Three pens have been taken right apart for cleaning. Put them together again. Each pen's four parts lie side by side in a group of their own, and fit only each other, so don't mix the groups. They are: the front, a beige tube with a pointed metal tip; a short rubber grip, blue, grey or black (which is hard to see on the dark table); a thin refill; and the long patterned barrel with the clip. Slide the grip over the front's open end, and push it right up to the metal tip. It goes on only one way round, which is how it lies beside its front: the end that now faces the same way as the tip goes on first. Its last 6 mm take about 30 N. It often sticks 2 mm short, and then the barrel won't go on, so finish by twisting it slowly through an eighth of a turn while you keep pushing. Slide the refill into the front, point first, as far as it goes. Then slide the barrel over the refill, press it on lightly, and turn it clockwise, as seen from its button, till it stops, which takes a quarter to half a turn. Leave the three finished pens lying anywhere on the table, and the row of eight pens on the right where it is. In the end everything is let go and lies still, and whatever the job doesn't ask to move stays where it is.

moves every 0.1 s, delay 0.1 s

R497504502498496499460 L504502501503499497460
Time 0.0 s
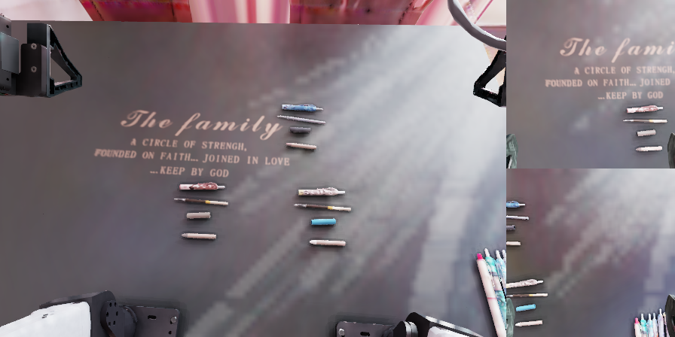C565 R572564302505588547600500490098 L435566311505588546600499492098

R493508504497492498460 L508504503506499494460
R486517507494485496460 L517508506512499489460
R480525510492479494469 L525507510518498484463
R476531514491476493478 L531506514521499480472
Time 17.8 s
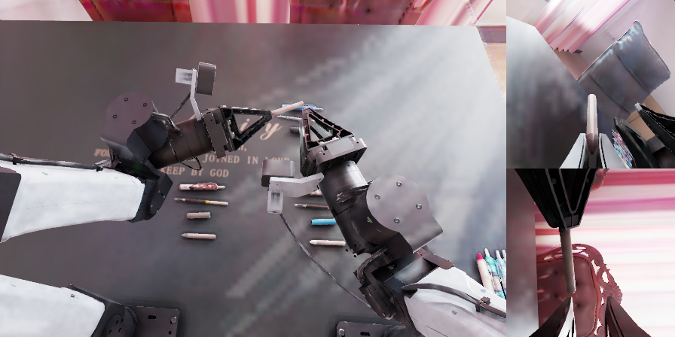C565 R517592313465503594500400503022 L503595319593500537524425438009

R506531504476502492500 L461505518498487501492
R507532504475502492500 L462507517498488501492
R508531503476502493500 L463509517498488501492
R507529503477502494500 L463509517498488501492
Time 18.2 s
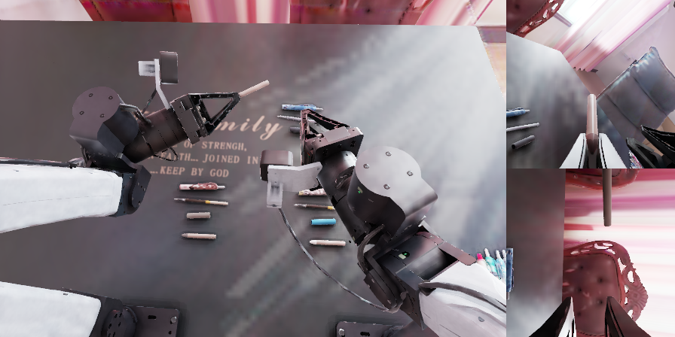C565 R518595315468522592495402521022 L490594327586500550533426442009

R506529503476502494500 L463508517498489501492
R505528503477501495500 L464508517498489501492
R506529504474502495500 L467508516497490501492
R507531505472503495500 L470508516498491501492
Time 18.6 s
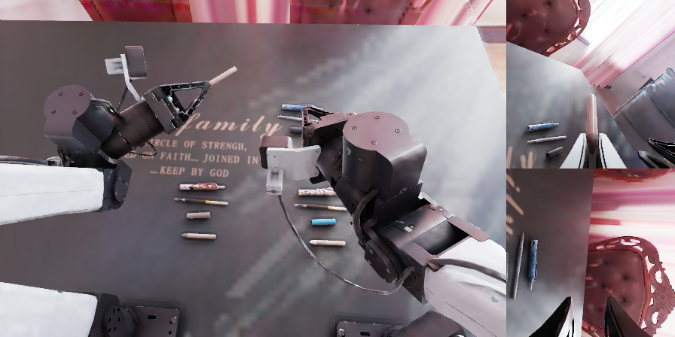C565 R519598318472539588492408538022 L478594332579500561541426447009

R506533506470503494500 L480508512498494501492
R507534505469504494500 L489508507498497501492
R507536503468504495500 L497509502
R508536502467505495500 L499509502
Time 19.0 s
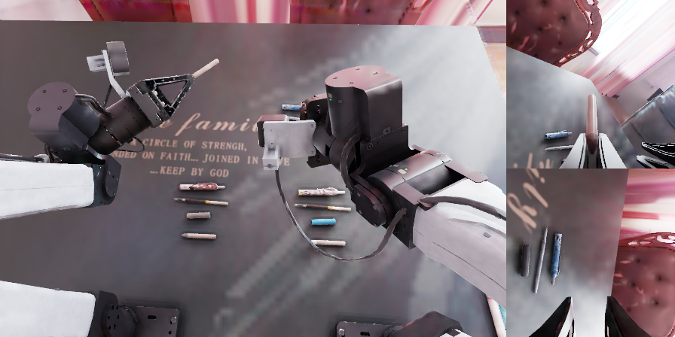C565 R519602324478559578490419558022 L472594336575500566544426450009

R508535501467505495500 L499508502
R509535499467506495500 L499508502
R509535497467506496500 L499507501
R510535496466507496500 L499505500
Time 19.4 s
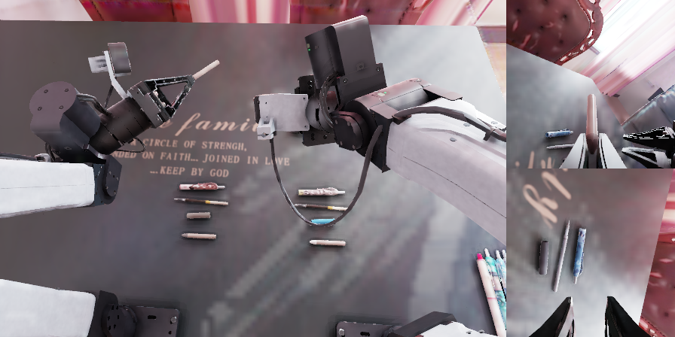C565 R520608330485577561491437577022 L472595336575501566544425451009

R510535495466507496500 L499502500
R509534494466508496500
R510534491466508496500
R510534489465508496500
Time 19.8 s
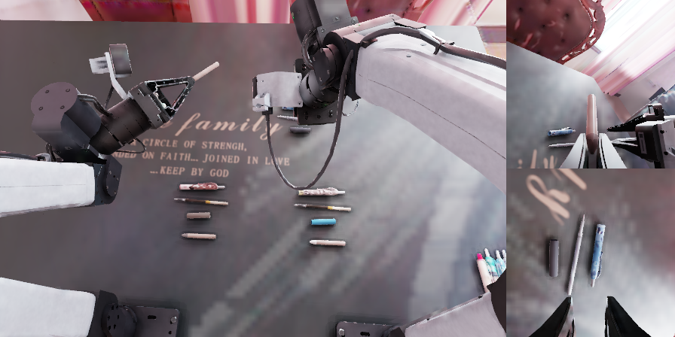C565 R520614336492590542496458591022 L472596336575502566545425451009

R510528483472506497500
R510526481473506497500
R509524479474506497500
R508523485475506497500
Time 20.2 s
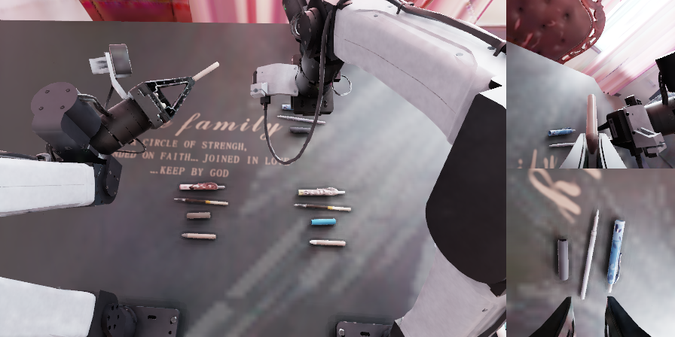C565 R521619339497597524501476597022 L472596336575502566545425451009

R508522483479505498500
R509521478481504498500
R508518478483503499500
R506518482484502499500
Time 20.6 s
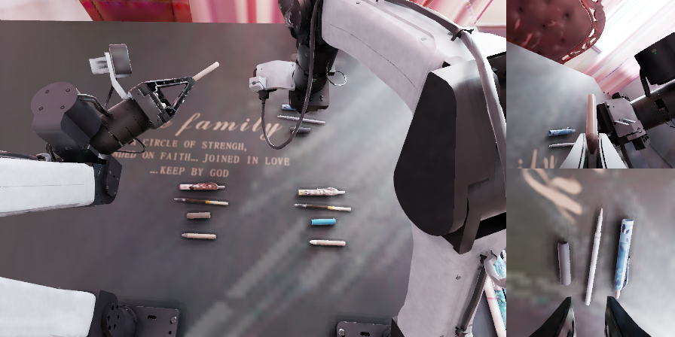C565 R521622340499599514505486599022 L472596336575502566545425451009

R506519485485502499500
R507520484485502499500
R507516482487502500500
R507513482488501500500
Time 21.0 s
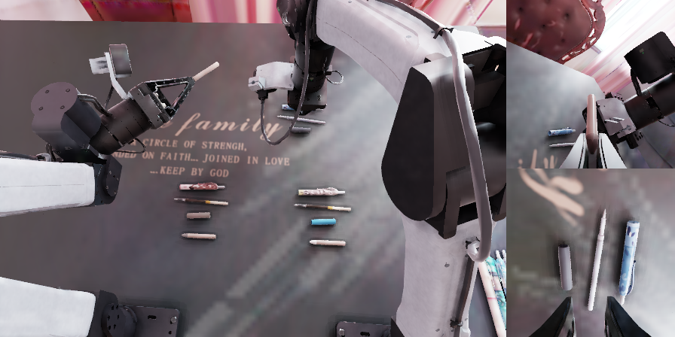C565 R521625341500600509506491599022 L472596336575502566545425451009

R506510482489501500500
R505510482489501500500
R505510483490501500500
R505511484490501500500
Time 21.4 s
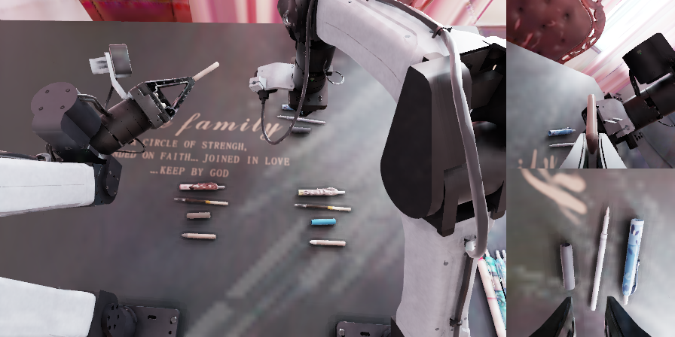C565 R522625340500600507507493599022 L472596336575502566545425451009

R505510485491500500500
R504507488493500500500
R502503492496500500500
R500501496
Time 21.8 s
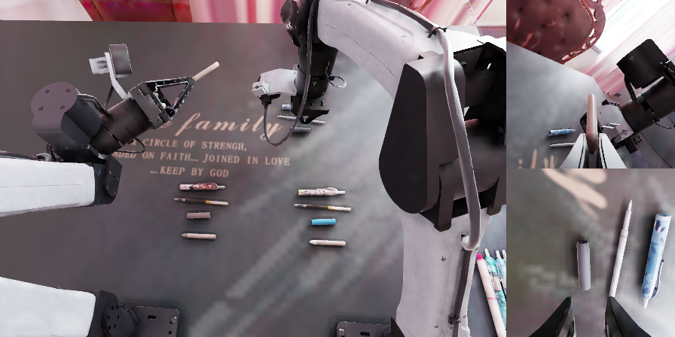C565 R523627337500600500508500600022 L472596336575502566545425451009

R500501498
hold
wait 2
R501506500
R502511500
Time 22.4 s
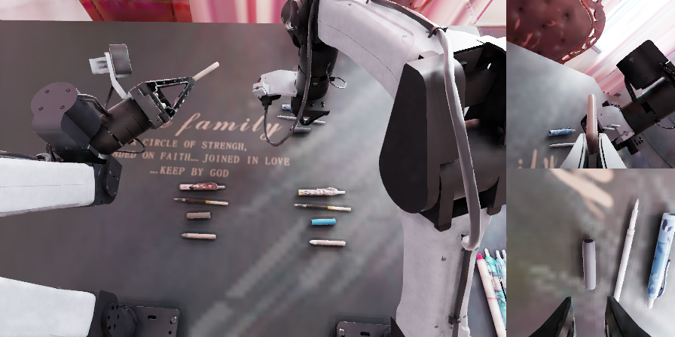C565 R523628336500600499508501600022 L472596336575502566545425451009

R502518501
R501519504
R501517506
R500515508503500500500
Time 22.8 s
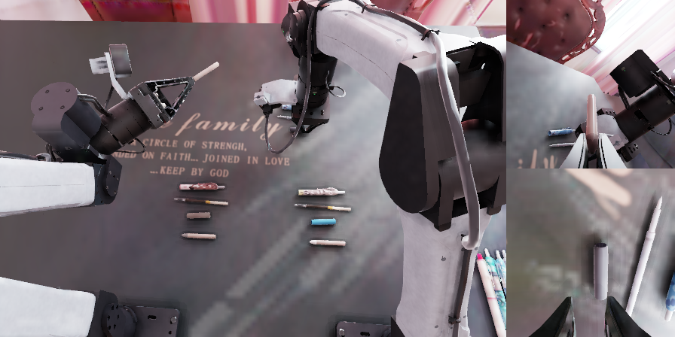C565 R524632335501600497508503600022 L472596336575502566545425451009

R500513508503500501500
R500512507
R500511506
R500511505
